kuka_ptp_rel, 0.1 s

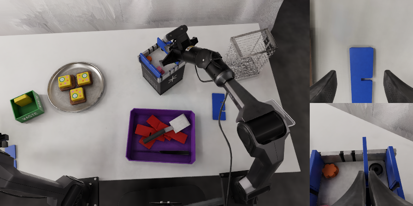R joints 22 110 -88 38 24 -45, 503 -54 220, 65 49 -58, 60 -80 0, 5. L joints 68 113 -78 -2 59 49, 181 628 81, 2 2 -100, 26 -97 -1, 56. Camera -2 0 906, 38 1 -93, -4 -100 -2

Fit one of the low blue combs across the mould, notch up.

R: GRIP(0.0)
L: PTP_REL {A1 0.03, A2 0.05, A3 -0.05, A4 0.00, A5 0.01, A6 0.03}
